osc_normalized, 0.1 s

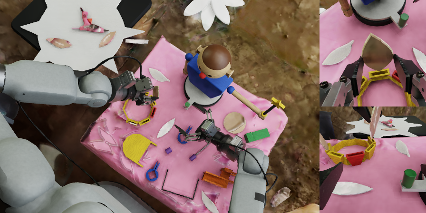R 435 116 83, 1 97 -26, 100 -1 0, 100. L 423 243 118, 50 -29 -81, -51 -86 -1, 40. Camera 158 -1 1275, 20 16 -97, 64 -77 0

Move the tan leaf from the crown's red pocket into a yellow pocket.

[0.000, 0.000, 0.000, 0.000, 0.000, 0.000, -1.00, 0.010, 0.005, -0.012, 0.002, -0.011, 0.027, 1.00]
